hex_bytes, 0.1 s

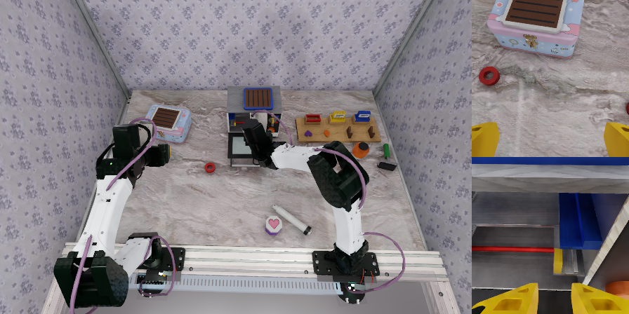R 60 807 628, 0 46 89, 100 -1 1, 22. L -286 713 474, 2 71 71, 100 1 -4, 69. Camera 906, -2 85 53, 100 2 0

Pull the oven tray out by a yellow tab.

810801817800800800C3D8008008008008008003EF
